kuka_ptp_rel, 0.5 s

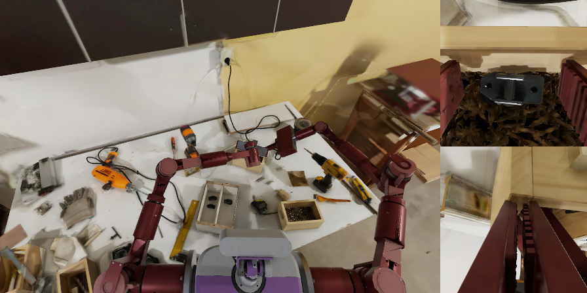R joints 6 62 -13 -53 146 65 107, 663 -174 104, 7 74 -67, -100 10 0, 2. L joints -19 102 22 -62 -88 56 -61, 666 -101 78, 55 -19 -82, -33 -94 0, 53. Camera -104 72 1037, 64 1 -77, 2 -100 0

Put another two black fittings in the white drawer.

R: GRIP(2.6)
L: PTP_REL {A1 0.85, A2 -0.12, A3 -0.27, A4 -0.08, A5 1.06, A6 0.05, A7 -0.35}
L: GRIP(53.7)
